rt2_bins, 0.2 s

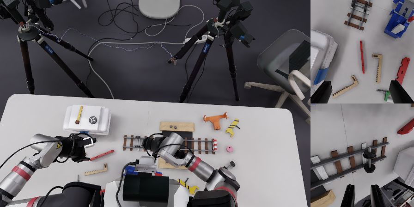R 305 25 113, 23 46 -86, 4 87 48, 22. L 236 332 213, 11 -37 -92, -94 -33 2, 87. Camera 46 -34 1358, 37 2 -93, 5 -100 -1

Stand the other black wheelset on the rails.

0 125 89 149 122 139 113 188 128 128 128 128 128 128 0
